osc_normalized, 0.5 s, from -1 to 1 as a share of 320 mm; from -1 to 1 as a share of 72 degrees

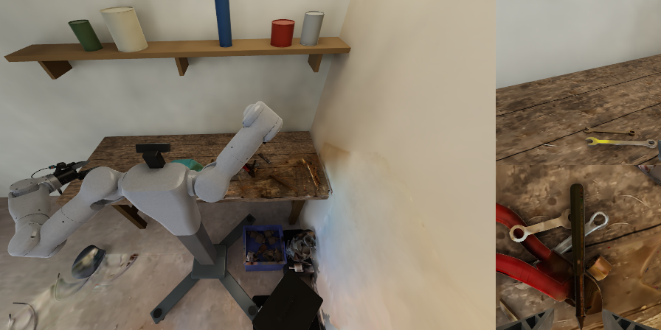R 386 -364 167, -1 0 -100, -29 -96 0, 24. L 248 505 215, 84 -47 -26, -48 -88 3, 83. Camera -399 -332 942, 65 0 -76, -1 -100 -2

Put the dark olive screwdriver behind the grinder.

[0.007, 0.002, -0.200, -0.006, -0.042, 0.020, 0.40, 0.000, 0.000, 0.000, 0.000, 0.000, 0.000, -1.00]
